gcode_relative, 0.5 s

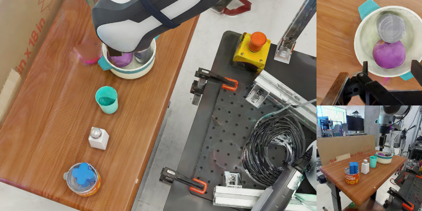R 556 -73 90, 2 -2 -100, -42 91 -2, 69. Camera 304 309 870, 13 -32 -94, -93 -37 0

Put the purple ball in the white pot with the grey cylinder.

G91 G1 X-0.5 Y-0.2 Z42.6 A0.0 B0.0 C-0.3 S68.7
